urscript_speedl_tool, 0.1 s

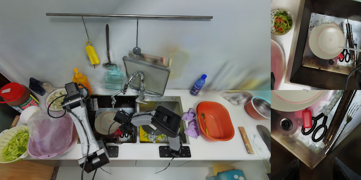R -52 1002 349, -18 97 16, 73 2 68, 42. L -266 733 377, -8 92 38, 98 0 21, 98. Camera 1178, 2 83 56, 100 -2 0

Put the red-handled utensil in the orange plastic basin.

speedl(in_tool([-0.006, -0.053, 0.141, 0.01, 0.05, -0.07]), a=5) # right
rq_move(145) # right
speedl(in_tool([0.000, 0.000, 0.000, 0.00, 0.00, 0.00]), a=5) # left
rq_move(0) # left
